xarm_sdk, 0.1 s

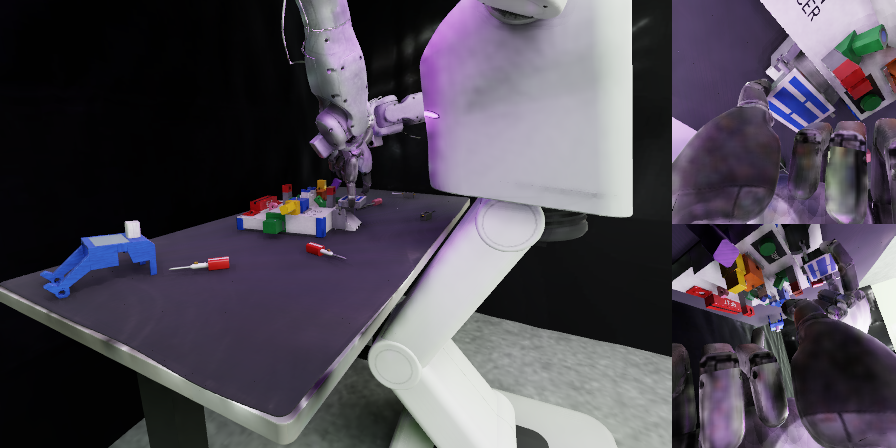R 443 -114 176, 2 57 -82, -90 -35 -26, 36, tips -41 -72 200, -37 -115 199, -18 -75 99, 1 -78 90, 19 -87 80. L 350 2 78, 25 5 -97, 21 -98 0, 70, tips -53 58 200, -53 141 200, -17 75 101, 3 76 93, 21 82 84. Camera -30 775 243, 47 -85 -26, -88 -48 0
right.set_servo_cartesian([443.4, -113.6, 176.0, -162.3, 30.4, -59.8])
right.set_gripper_position(322)
right.move_thumb(-40.6, -72.3, 200.2)
right.move_index(-37.5, -115.4, 198.8)
right.move_middle(-17.5, -74.6, 98.9)
right.move_ring(1.1, -78.3, 90.5)
right.move_little(19.4, -86.6, 80.0)
left.set_servo_cartesian([350.3, 2.2, 77.9, 179.9, -14.5, 12.1])
left.set_gripper_position(624)
left.move_thumb(-53.2, 58.0, 200.0)
left.move_index(-53.5, 141.1, 200.5)
left.move_middle(-16.6, 74.8, 100.8)
left.move_ring(2.7, 75.8, 92.7)
left.move_little(20.6, 82.5, 84.2)

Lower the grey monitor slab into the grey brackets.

right.set_gripper_position(344)
right.move_thumb(-40.3, -73.0, 200.0)
right.move_index(-37.4, -115.2, 198.8)
left.set_servo_cartesian([350.4, 2.2, 73.8, 179.9, -14.6, 12.0])
left.set_gripper_position(515)
left.move_thumb(-53.2, 57.9, 200.0)
left.move_ring(2.8, 75.7, 92.8)
